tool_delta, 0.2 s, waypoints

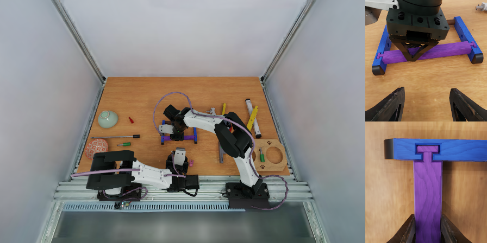R -49 834 384, -27 96 0, -3 0 100, 22. L -24 784 272, 3 43 90, 99 7 -7, 46. Camera 858, 0 86 51, 100 0 0

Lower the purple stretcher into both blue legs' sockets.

R499500505501502500478 L500500500500500500501
